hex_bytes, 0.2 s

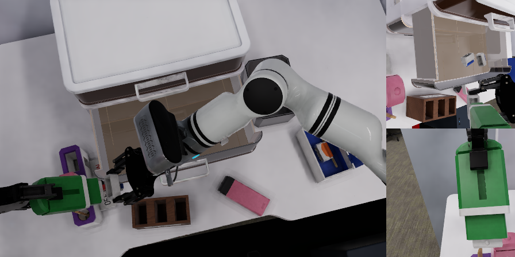R -130 727 106, -71 64 -30, -30 11 95, 45. L -225 642 75, 69 71 14, 69 -71 14, 33. Camera 978, 0 96 28, 100 0 0

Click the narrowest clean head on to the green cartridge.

81D7E68077F7857772FFF800800800800800800FFF
